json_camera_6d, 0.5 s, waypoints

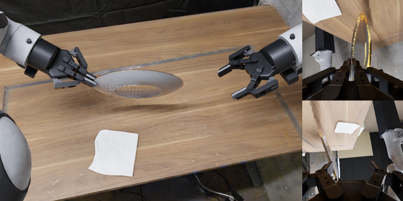R 200 -44 629, -84 48 23, 28 76 -58, 71. L -164 -54 661, 82 45 35, 33 -88 34, 3. Camera 797, 0 -52 -85
{"right": {"position": [0.200, -0.044, 0.629], "rotation": [0.456, 0.426, 0.782, 0.282, 0.764, -0.581], "gripper": 0.071}, "left": {"position": [-0.164, -0.054, 0.661], "rotation": [-0.459, 0.165, 0.873, 0.331, -0.880, 0.341], "gripper": 0.003}}

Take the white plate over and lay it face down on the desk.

{"right": {"position": [0.193, -0.061, 0.651], "rotation": [0.295, 0.512, 0.807, 0.306, 0.750, -0.587], "gripper": 0.071}, "left": {"position": [-0.108, -0.052, 0.651], "rotation": [-0.499, 0.433, 0.751, 0.360, -0.685, 0.634], "gripper": 0.000}}
